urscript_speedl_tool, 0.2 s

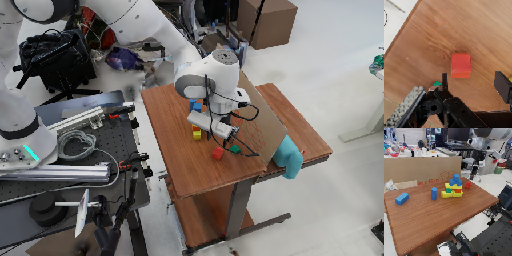R 84 745 630, 0 100 0, -85 0 53, 61. Camera 837, 0 73 68, 100 1 0

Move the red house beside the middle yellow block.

speedl(in_tool([0.000, 0.000, 0.028, -0.02, 0.01, 0.00]), a=5)
rq_move(81)
